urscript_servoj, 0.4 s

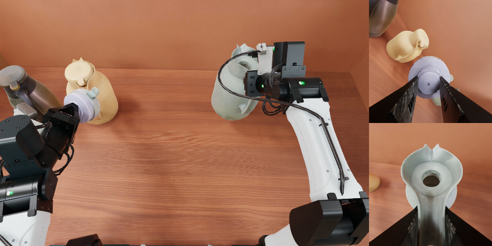R joints 4 97 98 -46 -8 -2, 462 -201 293, 70 16 -70, 17 -98 -6, 29. L joints 12 52 56 -26 13 -60, 318 281 329, 93 -3 -36, 31 -44 84, 36. Camera 0 7 840, 50 -2 -87, 0 -100 2
servoj([0.0644, 1.6849, 1.7135, -0.8100, -0.1313, -0.0391]) # right
rq_move(175) # right
servoj([0.2069, 0.9128, 0.9724, -0.4484, 0.2295, -1.0385]) # left
rq_move(158) # left

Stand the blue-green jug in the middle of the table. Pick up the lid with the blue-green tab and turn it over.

servoj([0.4617, 1.6387, 1.6122, -0.8414, 0.4113, 0.4638]) # right
rq_move(240) # right
servoj([0.1649, 0.8951, 0.8122, 0.1969, 0.7082, -0.8606]) # left
rq_move(223) # left
